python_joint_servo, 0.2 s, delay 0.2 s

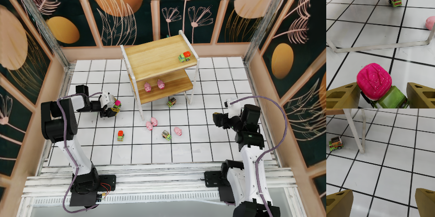R joints -11 39 32 -29 -22 -16, 257 -296 176, 80 21 -57, 25 -97 0, 65. L joints 9 112 61 -25 59 78, 379 219 64, 27 -83 -49, -96 -26 -8, 47. Camera -178 -9 967, 51 -2 -86, -3 -100 0
right.servo_j([-0.186, 0.686, 0.552, -0.513, -0.387, -0.280])
right.gripper.move(0.065)
left.servo_j([0.164, 1.951, 1.072, -0.439, 1.034, 1.364])
left.gripper.move(0.047)

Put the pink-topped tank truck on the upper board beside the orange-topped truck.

left.servo_j([0.158, 1.973, 1.062, -0.492, 1.073, 1.358])
left.gripper.move(0.041)
